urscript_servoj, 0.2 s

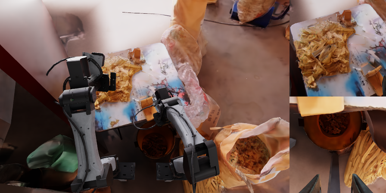R joints 17 78 56 -61 0 -4, 230 -88 102, 10 3 -99, 36 -93 0, 34. L joints 10 73 104 -71 12 10, 307 178 399, 77 -7 -63, -10 -100 -1, 98. Camera -101 0 974, 48 1 -88, 1 -100 0
servoj([0.3028, 1.3618, 0.9718, -1.0726, 0.0005, -0.0635]) # right
rq_move(167) # right
servoj([0.1784, 1.2709, 1.8066, -1.2348, 0.2068, 0.1791]) # left
rq_move(0) # left

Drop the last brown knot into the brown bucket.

servoj([0.3152, 1.3391, 0.9496, -1.0738, 0.0034, -0.0456]) # right
rq_move(166) # right
